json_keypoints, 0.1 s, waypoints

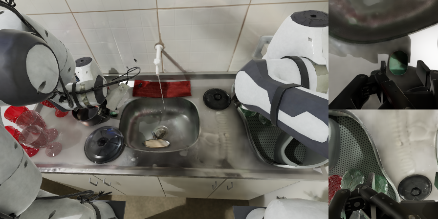R 352 -249 381, 9 -2 -100, 25 97 0, 88. L 479 337 157, 0 0 -100, -95 31 0, 50. Camera 2 -1 914, 55 8 -83, 4 -100 -7
{"right": {"points": [342.1, -246.2, 500.9, 338.7, -301.2, 381.5, 365.9, -197.1, 381.2]}, "left": {"points": [478.8, 337.5, 277.3, 445.6, 348.2, 157.3, 511.9, 326.6, 157.3]}}

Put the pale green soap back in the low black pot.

{"right": {"points": [342.5, -244.4, 500.0, 339.9, -300.5, 381.1, 366.0, -195.9, 380.0]}, "left": {"points": [479.3, 337.2, 263.3, 446.6, 347.8, 143.2, 512.8, 326.2, 143.4]}}
